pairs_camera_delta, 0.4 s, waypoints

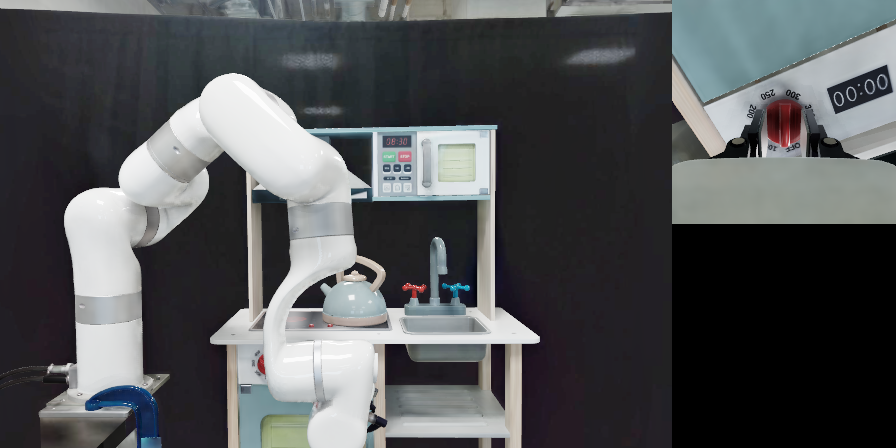R 11 256 1000, 4 -4 100, -92 -38 2, 27. Camera 248, -1 -100 -4

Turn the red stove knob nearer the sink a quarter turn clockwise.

position x=+5 y=-25 z=-21 rotation rx=-2.0 ry=-0.5 rz=-0.3 grip=+2
